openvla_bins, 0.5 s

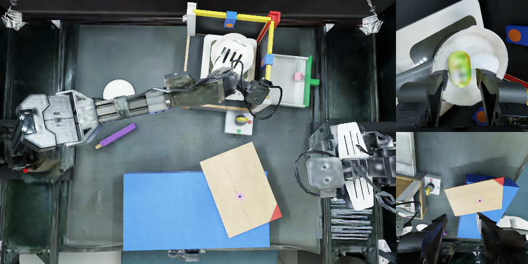R 247 71 553, -34 13 93, 14 99 -8, 45. L 84 -193 710, 24 -46 85, 38 -76 -52, 36. Camera 848, 2 -8 -100

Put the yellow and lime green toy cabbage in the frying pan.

128 128 128 128 128 128 180 120 136 101 126 126 126 146
